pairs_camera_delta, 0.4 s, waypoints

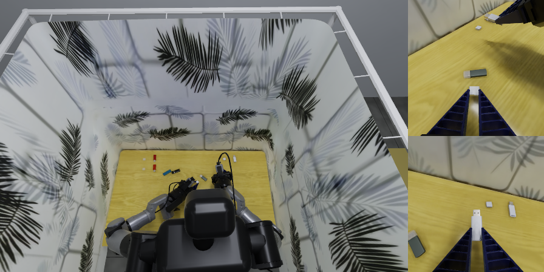R 108 212 1434, -5 -42 90, 97 -24 -5, 17. L -47 292 1428, 59 -31 74, 71 64 -29, 17. Camera 1422, 0 -51 -86

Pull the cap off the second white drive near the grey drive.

R: position x=+93 y=-3 z=+48 rotation rx=-7.8 ry=+1.1 rz=+17.8 grip=-17 | L: position x=+8 y=+20 z=+30 rotation rx=-5.0 ry=-0.1 rz=-4.4 grip=-17
